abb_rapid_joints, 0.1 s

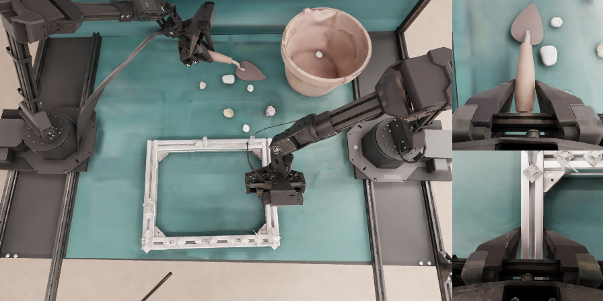R joints 10 16 32 -135 -47 64, -166 -138 22, -52 -2 -85, -4 100 0, 30. L joints 45 24 12 127 -42 -92, 275 41 58, -12 -64 -76, -99 12 5, 26. Camera -302 -6 895, 31 -1 -95, 2 -100 1
T_ROB_R: MoveAbsJ [10.2,16.3,32.2,-134.7,-47.5,64.4], vmax, fine, tool0;
T_ROB_R: g_MoveTo 30.0;
T_ROB_L: MoveAbsJ [44.8,23.8,11.7,127.5,-41.5,-91.7], vmax, fine, tool0;
T_ROB_L: g_MoveTo 25.7;

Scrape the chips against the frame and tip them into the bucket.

T_ROB_R: g_MoveTo 0.0;
T_ROB_L: MoveAbsJ [42.7,23.2,14.2,126.9,-40.4,-90.3], vmax, fine, tool0;
T_ROB_L: g_MoveTo 23.8;
